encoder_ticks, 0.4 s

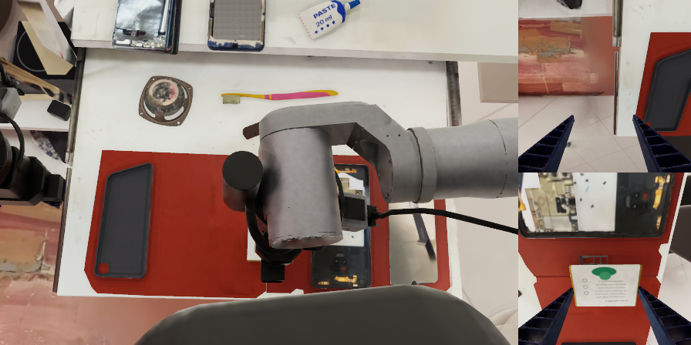R joints -69 -39 70 -115 -65 85 96, 272 -38 44, 1 0 -100, -99 12 0, 85. L joints -68 77 -71 -106 86 74 50, 339 282 77, 0 0 -100, -14 -99 0, 78. Camera 140 -8 833, 26 -3 -96, -11 -99 0
1263,1602,2843,741,1306,3021,3146,85,1276,2925,1242,839,3031,2893,2618,78

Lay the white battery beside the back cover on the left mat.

1216,1718,2845,867,1300,3030,3144,73,1276,2925,1242,839,3031,2893,2618,79
